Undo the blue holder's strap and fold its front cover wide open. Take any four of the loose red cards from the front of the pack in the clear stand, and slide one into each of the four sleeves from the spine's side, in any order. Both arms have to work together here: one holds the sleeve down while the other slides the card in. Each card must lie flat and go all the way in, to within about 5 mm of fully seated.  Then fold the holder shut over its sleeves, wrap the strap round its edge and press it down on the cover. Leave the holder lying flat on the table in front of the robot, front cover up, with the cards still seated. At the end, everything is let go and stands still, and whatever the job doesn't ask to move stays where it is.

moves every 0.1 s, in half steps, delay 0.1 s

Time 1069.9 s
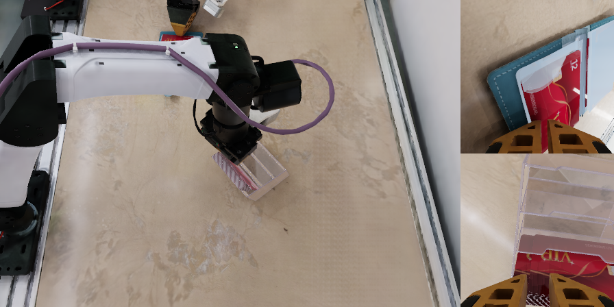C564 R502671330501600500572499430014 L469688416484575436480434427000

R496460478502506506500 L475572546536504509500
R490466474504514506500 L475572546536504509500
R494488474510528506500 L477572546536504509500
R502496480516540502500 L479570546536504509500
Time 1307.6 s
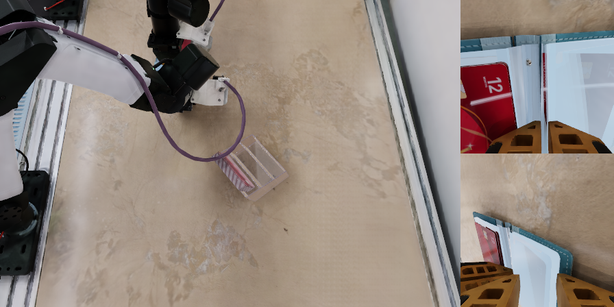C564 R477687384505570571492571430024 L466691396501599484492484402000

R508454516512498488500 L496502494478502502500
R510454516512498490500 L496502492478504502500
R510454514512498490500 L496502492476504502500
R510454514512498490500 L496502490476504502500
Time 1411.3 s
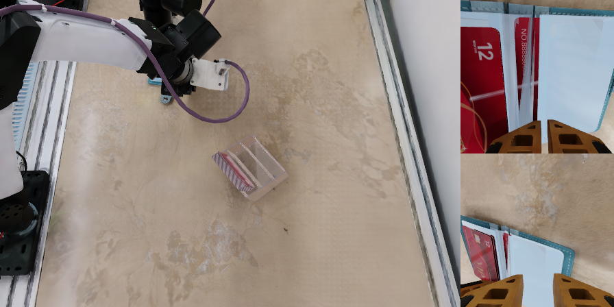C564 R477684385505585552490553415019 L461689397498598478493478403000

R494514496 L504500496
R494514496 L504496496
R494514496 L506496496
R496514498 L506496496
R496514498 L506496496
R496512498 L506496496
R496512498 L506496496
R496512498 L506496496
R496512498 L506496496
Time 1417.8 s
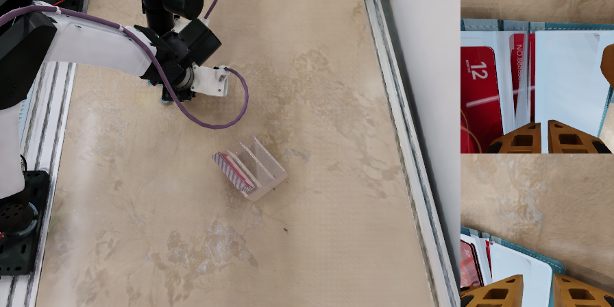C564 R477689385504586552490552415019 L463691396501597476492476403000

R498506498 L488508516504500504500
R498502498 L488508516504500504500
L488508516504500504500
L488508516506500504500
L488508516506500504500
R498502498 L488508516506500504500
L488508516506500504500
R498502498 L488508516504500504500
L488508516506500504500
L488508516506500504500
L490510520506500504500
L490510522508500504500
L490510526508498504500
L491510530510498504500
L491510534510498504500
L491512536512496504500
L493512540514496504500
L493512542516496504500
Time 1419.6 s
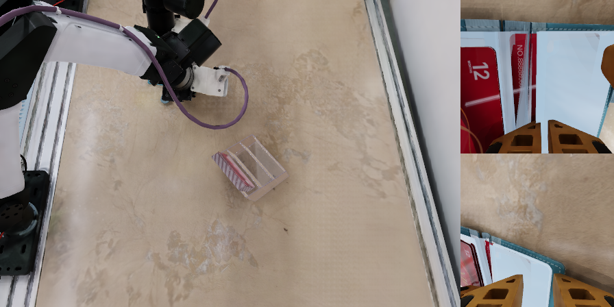C564 R477689385504586552490552415019 L463691396501597475493475403000

L493512542516496504500
L491512540516496504500
L491512540516496504500
L491512540516496504500
L491512540516496504500
L491512540516496504500
L491512540516496504500
L491512538516496504500
L489512538516496504500
L489512538516498504500
L489514536514498504500
L489514534514498504500
L489516534514498504500
L487516532514498506500
L487518530514498506500
R498502498 L487518528512498506500
L487520528512498506500
L486520526512500506500
L486520526512500506500
L488520526512498506500
L488520526512498506500
L488520526512500506500
L486520526512500506500
L486520526512500506500
L486520526512498506500
L486520526512498506500
L488520526512498506500
L488520526512498506500
L488520526512498506500
L488520526512498506500
L486520526512498506500
L488520526512500506500
L486520524510500506500
L486522520510500506500
L486522518510500506500
R498502498 L486522516508500506500
L486524514508500506500
L486524512506502506500
L486526510506502508500
L486526508506502508500
L486526508506502508500
L486526508506502506500
L486526508506502508500
L486526508506502508500
L486526508506502508500
L486526508506502508500
L486526508506502506500
L486526508506502506500
L486526508506502508500
L486526508506502508500
L488522502504504506500
L490520496502504504500
L492516490502506502500
L496514484500506500500
L496514484500506500500
L498512482500506500500
L498510476500508498500
L496510474498508498500
L495510470498510498500
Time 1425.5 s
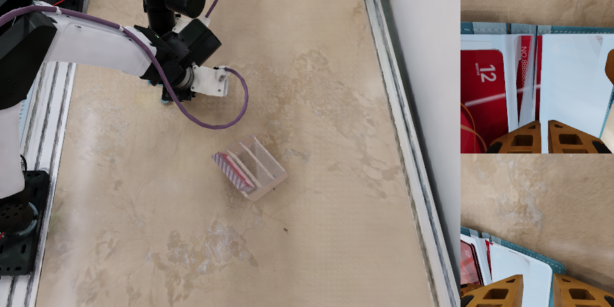C564 R477689385504586552490552415019 L463691396501597475493475403000

L495510466498510498500
L493510462496512496500
L493510464496512498500
L495510464494510498500
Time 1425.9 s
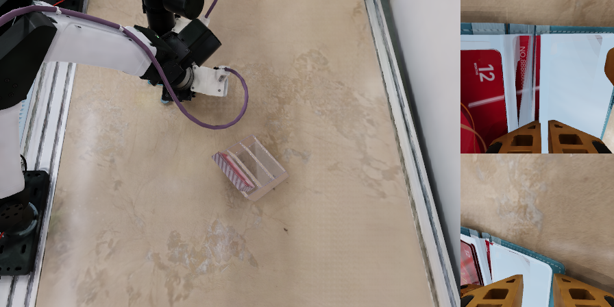C564 R477689385504586552490552415019 L463691396502597477492477403000

L495510464494510500500
L495510464494510500500
L495510464494510500500
L495510464492510500500
L495510464492510500500
L495510464492510500500
L495510464492510500500
L495510464492510500500
L495510464492510500500
L495510464492510500500
L495510464492510500500
L495510464492510500500
L495510464492510500500
L495510464492510500500
L495510464492510500500
L495510464492510500500
L495510464492510500500
L495510466492510500500
L495510464492510500500
L495510464492510500500
L495510464492510500500
L495510464492510500500
L495510464492510500500
L495510466492510500500
L495510466492510500500
L495510464492510500500
L495510464492510500500
L495510464492510500500
L495510464492510500500
L495510464492510500500
L495510464492510500500
L495510464492510500500
L495510464492510500500
L495510464492510500500
L495510464492510500500
L495510464492510500500
R498502498 L495510464492510500500
L495510466492510500500
L495510464492510500500
L495510464492510500500
L495510466492510500500
L495510466492510500500
L495510466492510500500
L495510464492510500500
R498494494508498498500 L495510464492510500500
R496486490516496496500 L495510464492510500500
R494480482520496496500 L495510464492508500500
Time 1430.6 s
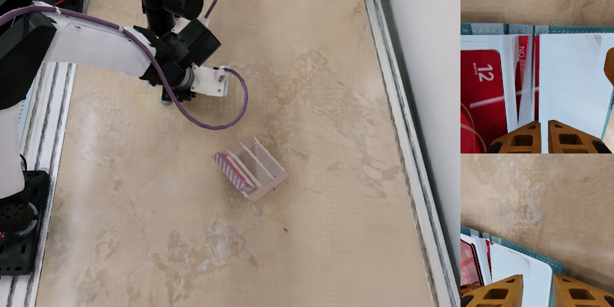C564 R477689385505585553490553416019 L463691396502597477491478403000

R492474478522496498500 L495510466492510500500
R493470470522496500500 L495510466492510500500
R493466468522494498500 L495510464492510500500
R494460476524494496500 L495510464492510500500
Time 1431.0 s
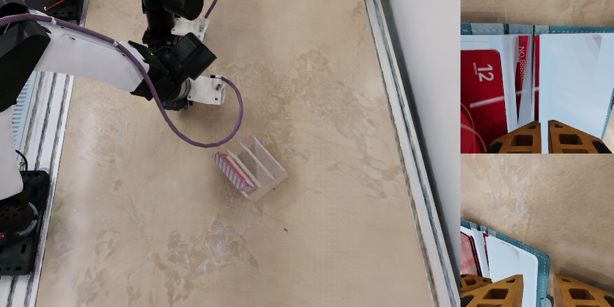C564 R476689381506580559490559420019 L463691396502597477491478403000

R496456484524492494500 L495510464492510500500
R498454490524492494500 L495510466492508500500
R502450494524492492500 L495510466492508500500
R502448494524492490500 L495510464492510500500
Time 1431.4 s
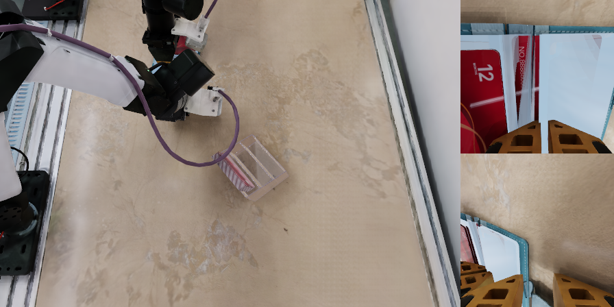C564 R474689377505577564488564424019 L463691396502597477491478403000

R504448500522492490500 L495510466492510500500
R508450506520490490500 L495510464492510500500
R510452512516490490500 L495510464492510500500
R510456510514492490500 L495510464492508500500
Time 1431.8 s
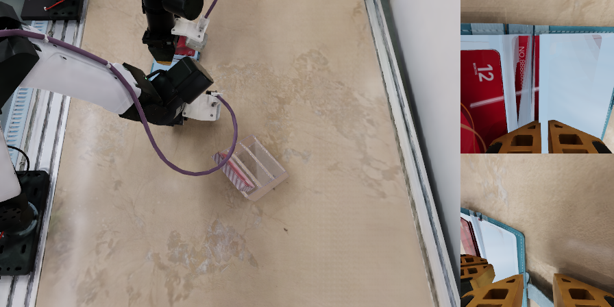C564 R474688375505575566488566426019 L463691396502597477491478403000

R510462508510494492500 L495510466492508500500
R510462508510494492500 L495510464492510500500
R510462508510494492500 L495510466492508500500
R510462508510494492500 L495510466492508500500
R510460508510494492500 L495510464492510500500
R510462508510496494500 L495510464492510500500
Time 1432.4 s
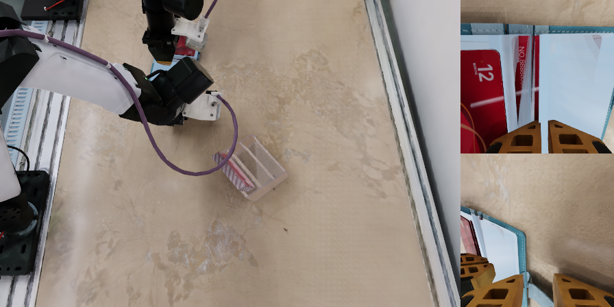C564 R474688375505574567489567427019 L463691396502597477491478403000

R508466508508496494500 L495510464492508500500
R506474506508496496500 L495510466492508500500
R508476506506498496500 L495510466492508500500
R508476506506498496500 L495510466492508500500
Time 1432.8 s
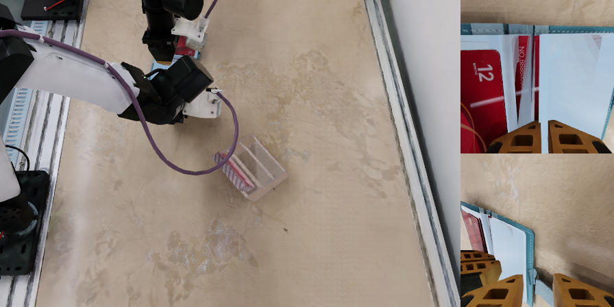C564 R474686375505573568490568428019 L463691396502597477491478403000

R508478506506498496500 L495510464492510500500
R508478506506498496500 L495510464492510500500
R508478506506498496500 L495510466492508500500
R508478506506498496500 L495510466492508500500
R508478506506498496500 L495510466492510500500
R508478504506498496500 L495510466492510500500
R508482504 L495510464492508500500
R506488504 L495510466492508500500
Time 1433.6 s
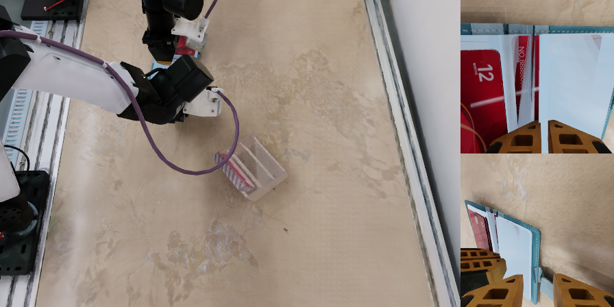C564 R474684376506572570491570429019 L463691396502597477491478403000

R504494504 L495510464492508500500
R502496502 L495510466492508500500
R502496502 L495510466492508500500
R502496502 L495510466492508500500
R504496502 L495510466492508500500
R502496502 L495510464492508500500
R504496502 L495510466492508500500
R504496502 L495510466492508500500
R504496502 L495508462492510500500
R502496502 L493508460492510500500
R502496502 L493506458492510500500
L493504456492512500500
L493502454492512500500
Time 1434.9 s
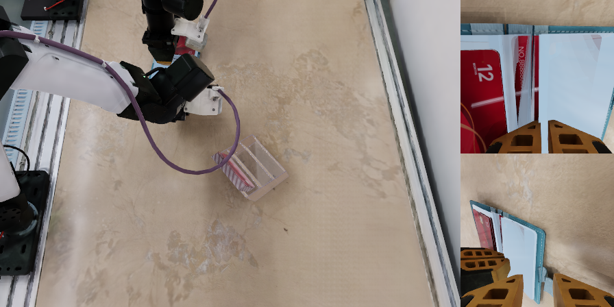C564 R475684376506571570492570429019 L463691396503598478491478403000

L493500452490512500500
L493500450490512500500
L493498448488512500500
L493498448488512500500
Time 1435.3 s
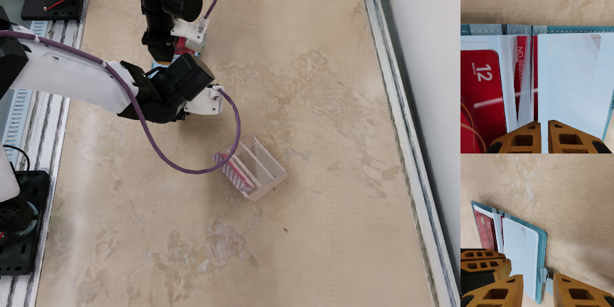C564 R475683376506571570492571430019 L463691396503598480490480402000

L493498450486512502500
L493498450486510502500
L493498450486510502500
L493498448484510502500
L493498450484510502500
L493498450484510502500
L493498450484510502500
L493498450486510502500
L491498450484510502500
L491496448484512502500
L491496448486512502500
L493494448486512502500
L491494446486512502500
L491492446484512502500
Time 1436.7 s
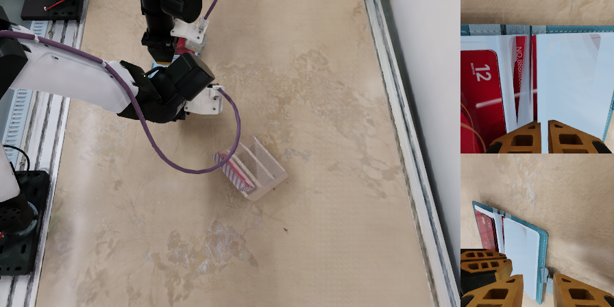C564 R475683376506571570492571430019 L463691396503598481490481402000

L491492446484512502500
L491490448484512502500
L491490446484512502500
L491490446484512502500
L491490448484510502500
L493490450484510502500
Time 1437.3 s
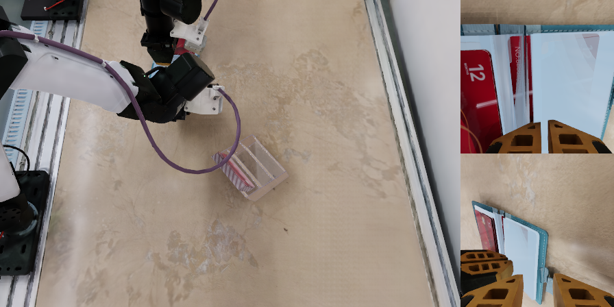C564 R475683376506571570492571430019 L463691396503598481489481402000

L493490450484510502500
L493490450484510502500
L493490450484510502500
L493490450484510502500
L493490450484510502500
L493490450484510502500
L493490450484510502500
L491490448484512502500
L491490444484512502500
L491490442484512502500
L491490440484512502500
L491490442482512502500
L491490442482512500500
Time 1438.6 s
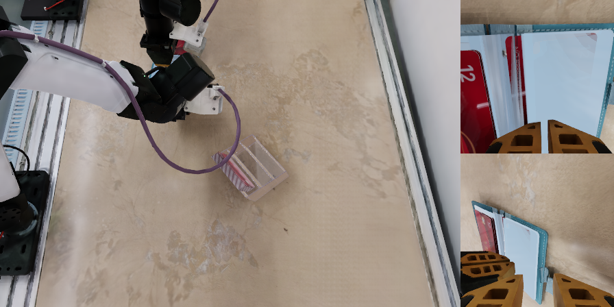C564 R475683376506571570492571430019 L463691395503598481488481403000

L489490440482512500500
L489490440482514500500
L491490440482512500500
L491490444482512500500
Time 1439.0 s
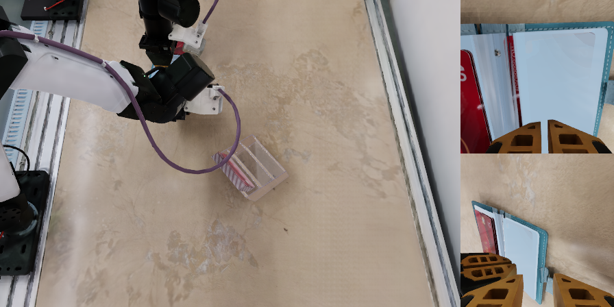C564 R475683376506571570492571430019 L463691394503598481487481403000

L491490446482510502500
L493490448482510502500
L493490448482510502500
L493490448482510502500
L493490448482510502500
L493490448482510502500
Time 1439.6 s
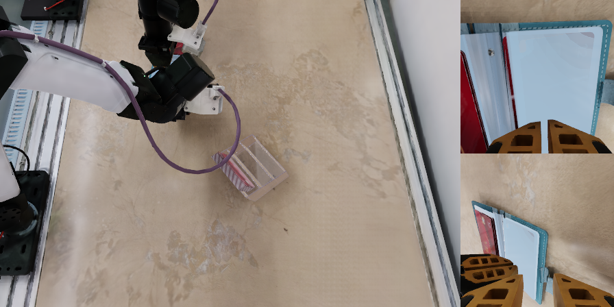C564 R475683376506571570492571430019 L462691393503598480486481403000

L495490452484508502500
L495490458484508502500
L495490458484508502500
L497490458484508502500
R500500496 L495490458484508502500
R500500492 L497490458484508502500
R500500490502500500500 L495490456484508500500
R500502486 L493490452484510500500
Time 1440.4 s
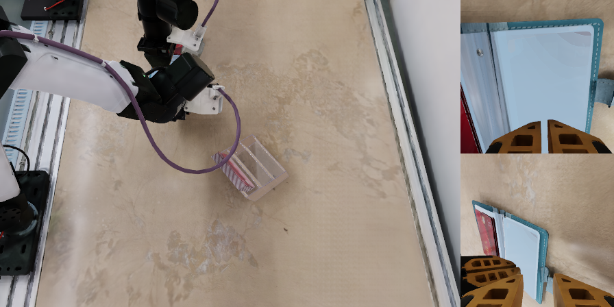C564 R475683376506571571492571430019 L462691392503598479485480403000

R498504484504500500500 L493490448482510500500
R496506482 L493490446482512500500
R492508482 L493490448484510500500
R488512480502500502500 L493490450484510500500
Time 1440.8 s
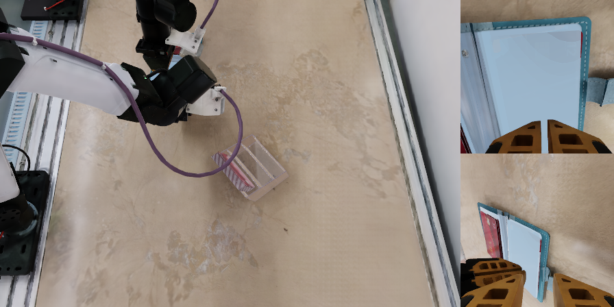C564 R476682375507569572493572431019 L462691390503598478483479404000

R486514484 L493488448484510498500
R488516486 L493488450484510498500
R490514490 L495488454484508500500
R490514490 L497490460486508500500
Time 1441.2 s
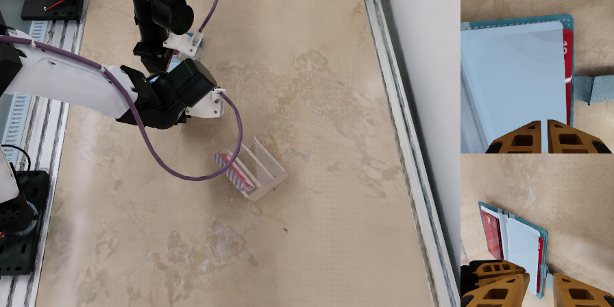C564 R476682374506569573493573432019 L461691388504597477480478404000

R492514490 L499490464486506500500
R492514490 L499488464486506500500
R492514490 L499488464486506500500
R492514490 L499488464486506500500
R492514490 L499488464486506500500
R492512492 L499488464486506500500
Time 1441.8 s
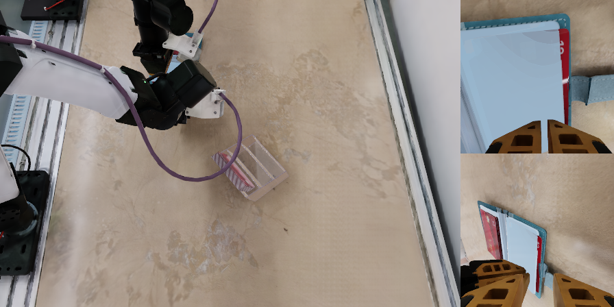C564 R475682373506569572492573432019 L461691387504597476480478405000

R496506496 L499488466486506500500
L500490474490504500500
R504498502 L504490488
R504498502 L508490498
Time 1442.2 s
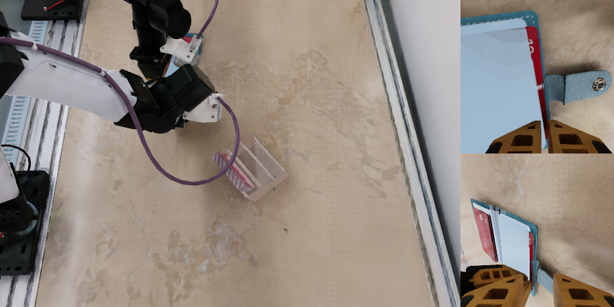C564 R474683373505569572491572431019 L460690383502596471478472407000

L508490500
L508490500
L510490502
L510490502
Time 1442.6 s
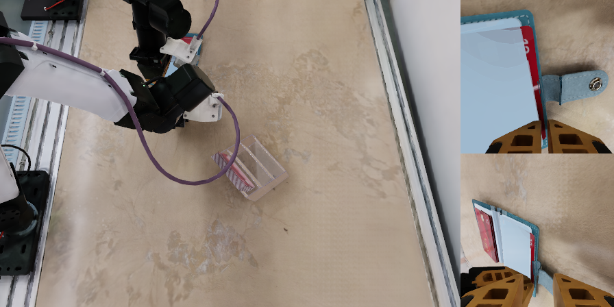C564 R475683373506569572492572432019 L459690383501595470478471407000

L510490502
L510490502
L510490502
L510492504
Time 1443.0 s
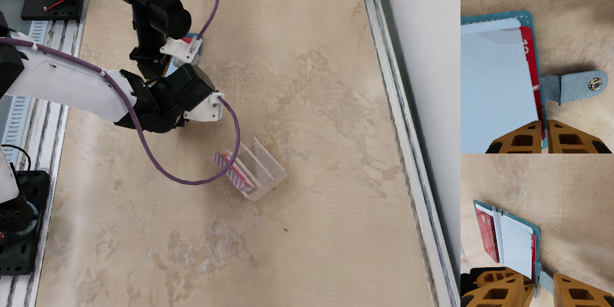C564 R475683373506569572492573432019 L459690382502595470477471407000

L508492504
L506496506
L504496506
L504496506
L504496506
L504496506
L504496508
L506484514508484506500
L508474520514472514500
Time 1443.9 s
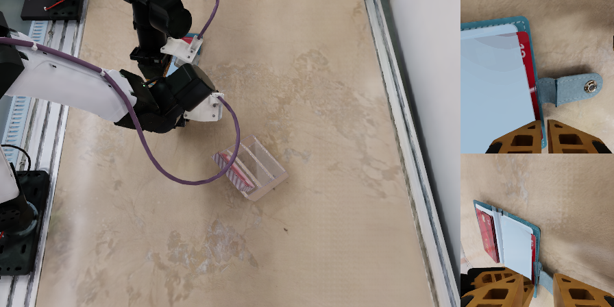C564 R475683373506569572492573432019 L460690382502595470477471407000

L501468534514470516500
L487478552514472520500
L481494580514482518500
L484492590510488512500
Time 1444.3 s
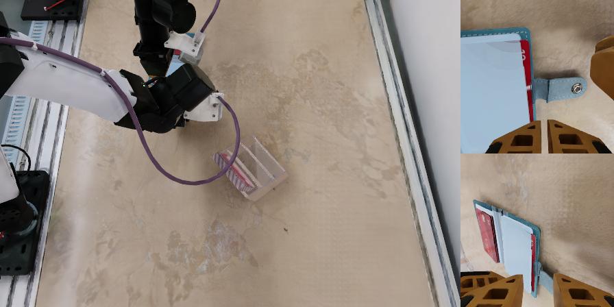C564 R475683373506569572492573432019 L462685382501596472487472405000

R496504516508500500500 L486490588506494508500
R493506530516500502500 L483490580504498506500
R493508536518500502500 L481492560502502506500
R497506530512500504500 L483502544500502504500
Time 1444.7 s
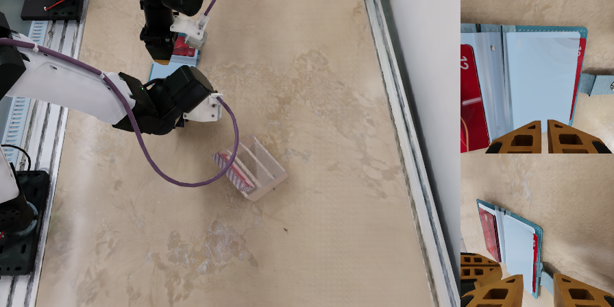C564 R475683374507566575493575435019 L463685393500597474493474404000

R496510524506500506500 L489506534498502500500
R494512516502500506500 L490512526
R496514512500500506500 L492512520498502500500
R496516510498500506500 L494510512
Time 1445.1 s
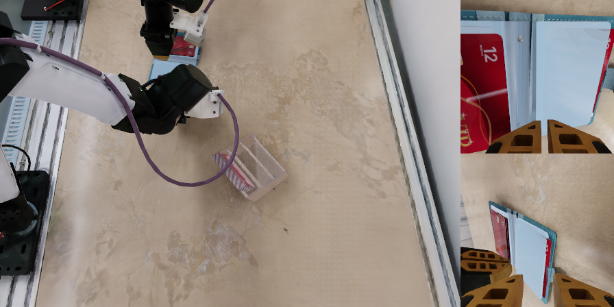C564 R475682376508562578495578438019 L462687397498597475492475403000

R496516508498502508500 L494512512498500500500
R496516508498502506500 L492514514
R496516508498502506500 L492510514
R496516508498502506500 L492510514
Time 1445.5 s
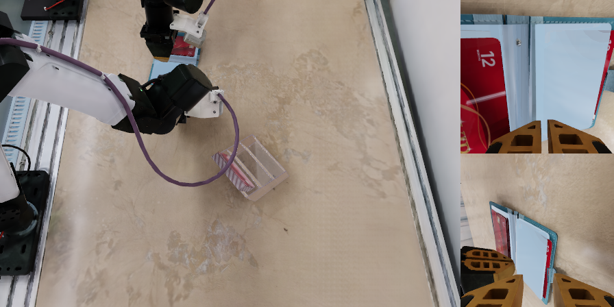C564 R476681376508562578495578438019 L462688396499597474491474404000

R494516508498502508500 L492506516
R494516506498502508500 L490504518504496504500
R494516506496500506500 L490504518
R496516506496500506500 L490504518
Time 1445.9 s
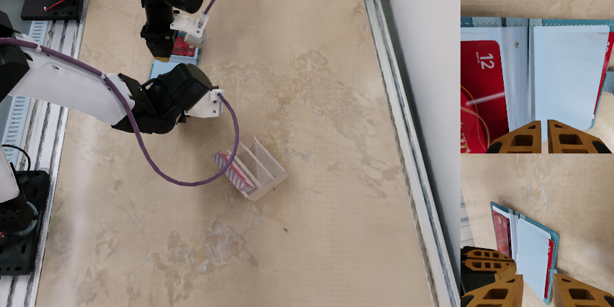C564 R476681376508562578494579438019 L462688396500597474491474404000

R496516506496500506500 L492504518
R496516504496500506500 L492502516
R496516504496500506500 L492504516
R496516506496500506500 L492504516
R496516504496500506500 L492504516
R496516504498500506500 L492504516
R496514506498500506500 L492504516
R496514504498500506500 L492502516
R496514504498500506500 L494500512
R496514504498500506500 L496498506
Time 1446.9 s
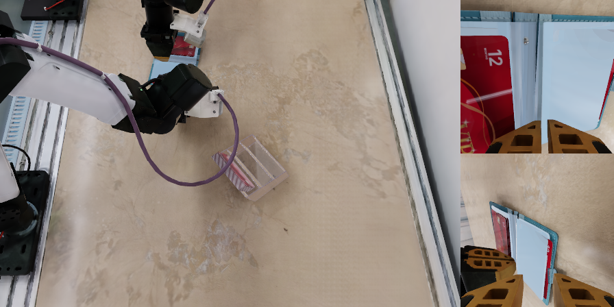C564 R475682376508562578494578438019 L462688397499597475492475404000

R496514506498500506500 L496496506
R496514506498500506500 L496496506
R496510506 L496496506
R498506506 L496496506
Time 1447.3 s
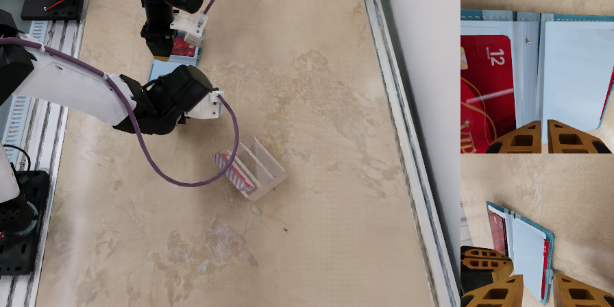C564 R475683376508563578493578438019 L462689398499597475492475404000

R498506506 L496496506
R498506506 L498496504
R498506506 L498494504
R498506506 L500496502
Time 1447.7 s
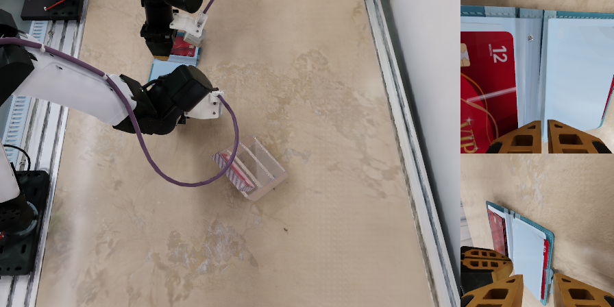C564 R475683376508563578493578438019 L462689398499597475493475404000

R498506506
R500504504
hold
R504498502
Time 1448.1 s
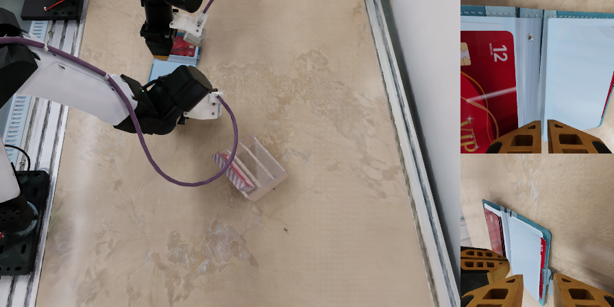C564 R474684376506563577492578437019 L462688398499597475493475404000

R504496502
R504496502
R504496502 L502506500
R504496502 L502514500
R504496502 L502518500
R504496502 L502520500
R504496502 L506520498
R504496502 L508522496
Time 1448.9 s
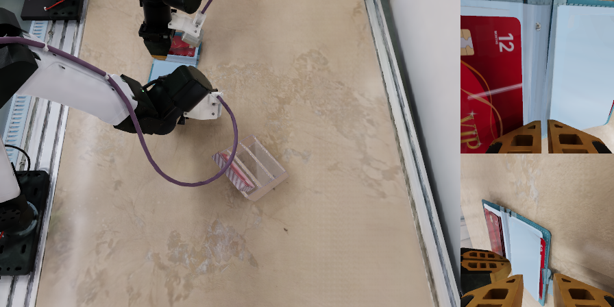C564 R475684376506563577492578437019 L460689399497597476493476403000

R502498502 L510524494498502496500
L510526496
L510526496
L508524496
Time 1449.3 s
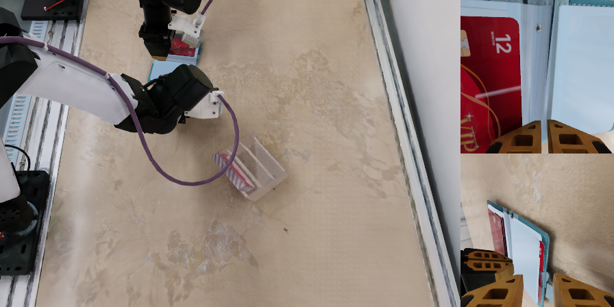C564 R475683377507563578492578438019 L460690399498597475493475403000

L508520496
L506516496
L506516498
L506516498
L506516498
L506516498
L506516498
L506516498
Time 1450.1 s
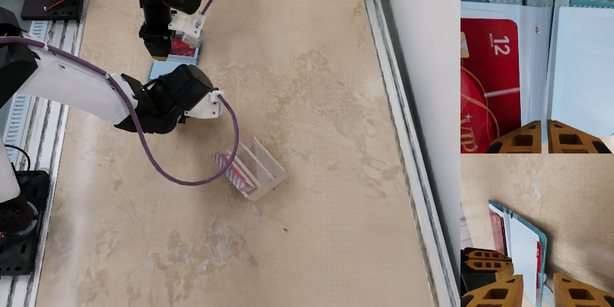C564 R475683377507563578492578438019 L461690399498597475493475403000

L504516498
L502514500
L500512502
L500510502
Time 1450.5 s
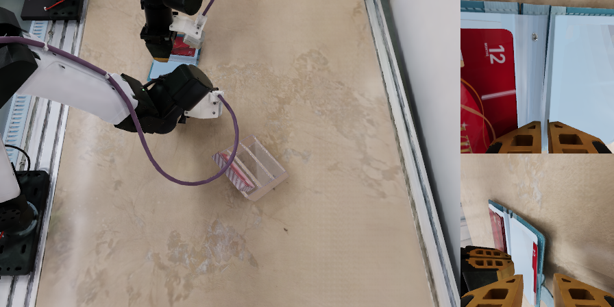C564 R475683377507563578492578438019 L461691398499597474493474404000

L498510502
R494498490496502500500 L498492500
R486496482492502500500 L498474500502500502500
R478494478490500500500 L500462498
R470490475490500500500 L502448496
R468482481492502496500 L510454486504498500500
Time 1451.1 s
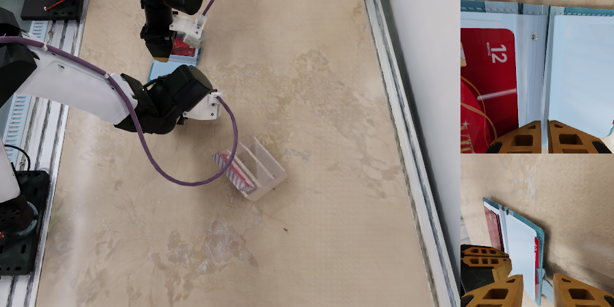C564 R474684376505564577491577436019 L461690398499597475493475404000

R466482485494504492500 L518462480506498500500
R458488487496504494500 L529470469
R454494489496506494500 L531482463508500502500
R456496491498506494500 L527492460508500504500
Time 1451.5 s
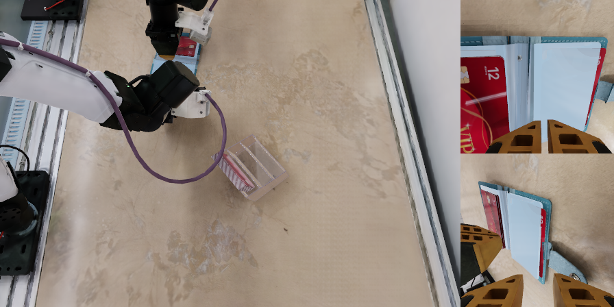C564 R467682375504566575491575435019 L466686395500597475494475403000

R460492495500506490500 L521492458508500504500
R466490497500506490500 L517494462506500500500
R470488497502508488500 L515496466504500498500
R482486498502508488500 L508498474
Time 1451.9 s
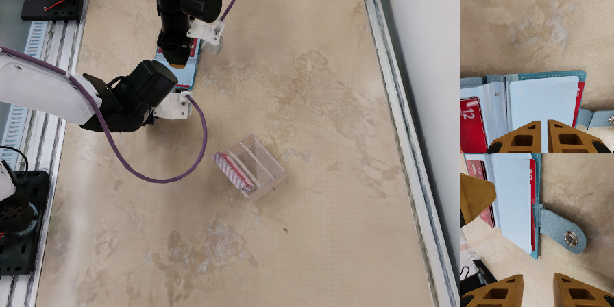C564 R458684375502567575491574434019 L472687390500597477494477403000

R486488496502508488500 L504500480
R494488498502508488500 L498500484
R492488496502508490500 L496500486
R494488496502508490500 L494504486
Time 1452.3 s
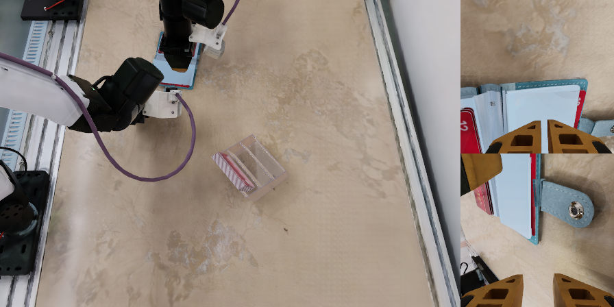C564 R453684376503567575491574434019 L472688390500598479494479402000

R494488494502508490500 L492508490
R498488494502506488500 L490508490
R504490494502506488500 L490506490
R508488494502506488500 L492502488
